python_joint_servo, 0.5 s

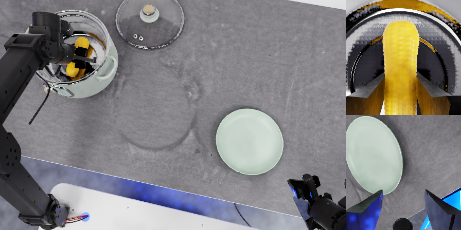R joints -20 54 42 -62 -26 34, 193 -294 124, 38 32 -87, -66 -56 -50, 51. L joints 9 115 86 -38 5 11, 462 368 64, 40 -1 -92, -4 -100 -1, 33. Camera 141 3 806, 26 5 -96, 20 -98 0
right.servo_j([-0.344, 0.946, 0.739, -1.080, -0.448, 0.592])
right.gripper.move(0.051)
left.servo_j([0.155, 2.000, 1.502, -0.668, 0.080, 0.186])
left.gripper.move(0.033)

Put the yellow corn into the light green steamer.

right.gripper.move(0.052)
left.servo_j([0.157, 2.000, 1.501, -0.655, 0.084, 0.187])
left.gripper.move(0.000)
